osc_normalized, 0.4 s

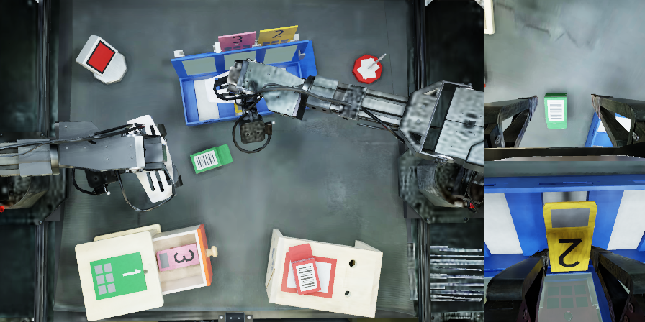R 201 -15 50, 17 4 -99, -16 99 2, 44. L 35 134 103, 0 0 -100, 95 31 0, 63. Camera -1 1 853, 5 -2 -100, 0 -100 2

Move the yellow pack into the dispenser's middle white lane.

[-0.004, 0.000, -0.008, 0.000, 0.000, 0.000, -0.01, 0.000, 0.000, 0.000, 0.000, 0.000, 0.000, -0.99]
